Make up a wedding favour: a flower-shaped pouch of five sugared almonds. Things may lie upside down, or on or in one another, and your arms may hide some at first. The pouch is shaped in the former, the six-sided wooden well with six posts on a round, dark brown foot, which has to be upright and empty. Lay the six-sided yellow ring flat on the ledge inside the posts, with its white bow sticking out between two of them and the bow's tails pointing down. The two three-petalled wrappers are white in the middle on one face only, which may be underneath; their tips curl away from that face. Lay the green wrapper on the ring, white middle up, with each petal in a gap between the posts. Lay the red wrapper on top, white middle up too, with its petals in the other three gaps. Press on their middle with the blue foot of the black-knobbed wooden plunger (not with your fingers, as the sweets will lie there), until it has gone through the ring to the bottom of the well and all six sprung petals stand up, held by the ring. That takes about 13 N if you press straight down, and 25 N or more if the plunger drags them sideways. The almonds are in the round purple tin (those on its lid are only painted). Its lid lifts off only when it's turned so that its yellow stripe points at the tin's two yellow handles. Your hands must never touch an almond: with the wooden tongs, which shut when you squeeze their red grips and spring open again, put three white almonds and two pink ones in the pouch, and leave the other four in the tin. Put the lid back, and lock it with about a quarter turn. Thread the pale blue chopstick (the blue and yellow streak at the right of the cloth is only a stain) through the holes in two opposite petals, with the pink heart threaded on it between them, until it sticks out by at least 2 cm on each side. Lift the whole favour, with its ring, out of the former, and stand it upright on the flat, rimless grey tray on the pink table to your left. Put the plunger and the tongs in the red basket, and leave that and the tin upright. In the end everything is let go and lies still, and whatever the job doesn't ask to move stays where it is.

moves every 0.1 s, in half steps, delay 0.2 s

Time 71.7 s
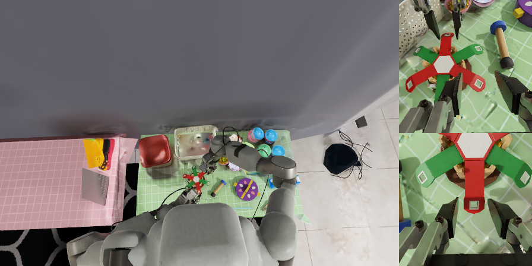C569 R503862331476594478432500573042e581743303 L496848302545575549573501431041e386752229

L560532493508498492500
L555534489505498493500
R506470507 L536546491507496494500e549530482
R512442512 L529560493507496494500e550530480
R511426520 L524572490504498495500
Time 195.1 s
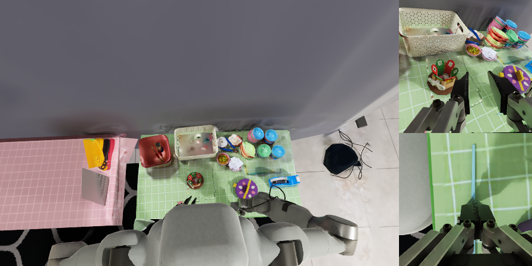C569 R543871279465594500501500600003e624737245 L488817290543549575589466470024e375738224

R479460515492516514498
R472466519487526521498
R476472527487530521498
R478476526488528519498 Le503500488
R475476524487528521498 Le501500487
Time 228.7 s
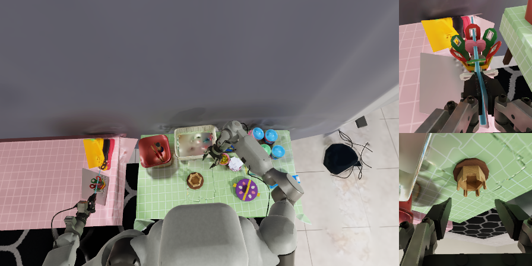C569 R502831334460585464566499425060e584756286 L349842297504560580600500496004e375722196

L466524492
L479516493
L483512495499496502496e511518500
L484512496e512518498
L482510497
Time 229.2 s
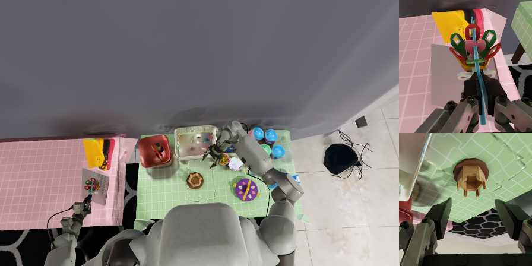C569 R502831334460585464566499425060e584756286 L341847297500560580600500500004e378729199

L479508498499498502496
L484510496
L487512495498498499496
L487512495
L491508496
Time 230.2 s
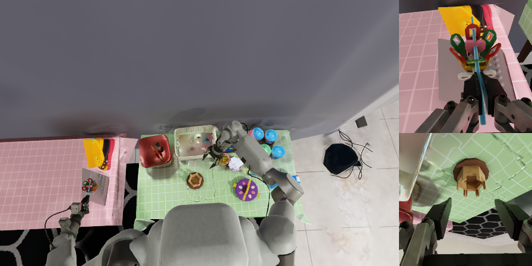C569 R502831334460585464566499425060e584756286 L336851296498561579600499503004e380734201

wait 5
L500514500
L500528500
L502530501
L499524502
L499518502
L499516502
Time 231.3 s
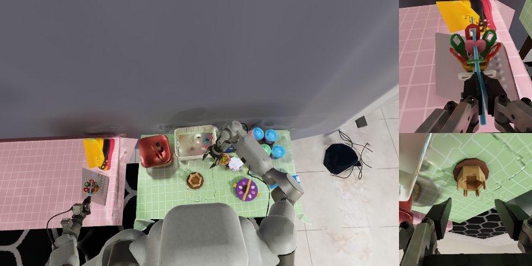C569 R502831334460585464566499425060e584756286 L336855295498561579600499503004e381738203

L499508502500498500514
L499504502500498500514
L502502501500500500511
hold
hold
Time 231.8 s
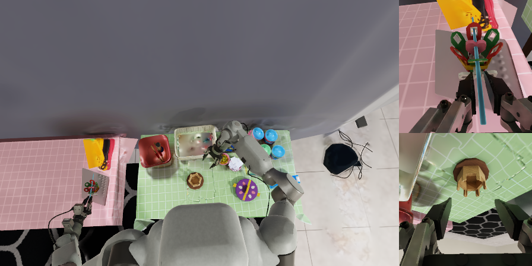C569 R502831334460585464566499425060e584756286 L336858296497561579600500503015e382740204

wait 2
L501468466
L503434432
L500404435500500500540
L506390459500502500540e481388431
L508430486500504500531e493434460
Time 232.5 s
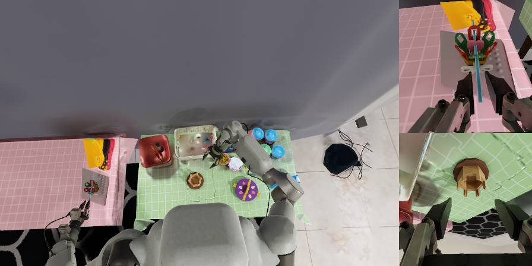C569 R502831334460585464566499425060e584756286 L335849287497561579600500504022e380732197

L505474498500502500513
L505496504
L500496504
L498496504
L499498502
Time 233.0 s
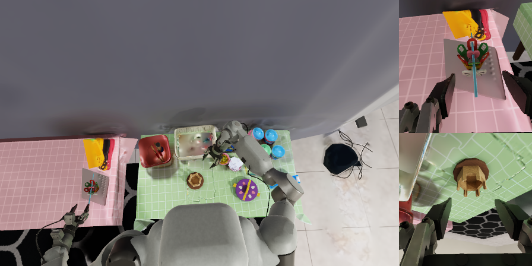C569 R502831334460585464566499425060e584756286 L336838283498561579600500503060e378720190

hold
hold
hold
hold
hold
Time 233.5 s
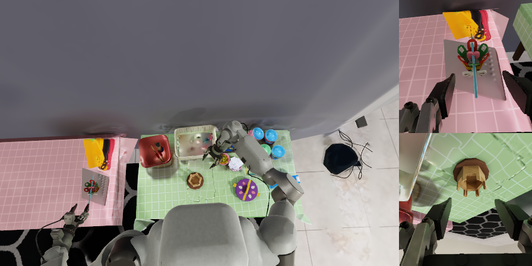C569 R502831334460585464566499425060e584756286 L336838284498561579600500503060e378719190

hold
hold
hold
hold
hold
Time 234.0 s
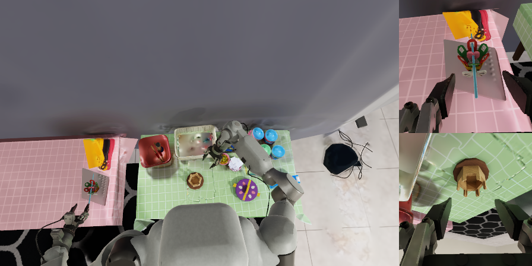C569 R502831334460585464566499425060e584756286 L336838284498561579600500503060e378719190

hold
hold
hold
hold
hold
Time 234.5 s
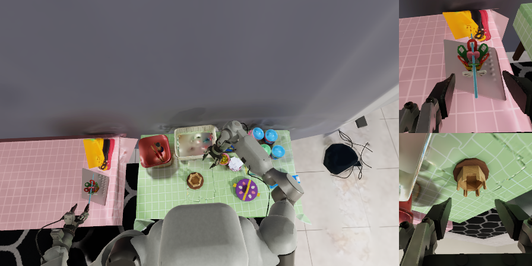C569 R502831334460585464566499425060e584756286 L336838284498561579600500503060e378719190

done
